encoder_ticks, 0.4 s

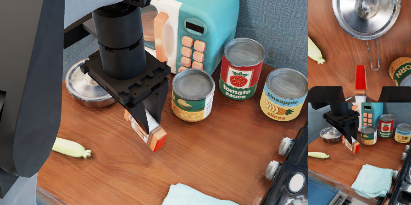R joints 15 106 81 -64 3 -57, 322 42 69, 3 -4 -100, 95 -30 4, 15. Camera 0 -162 584, 54 33 -78, 52 -85 0
2223,3255,2971,1321,2079,1397,15

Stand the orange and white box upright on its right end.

2080,3063,2764,1546,1777,1374,0
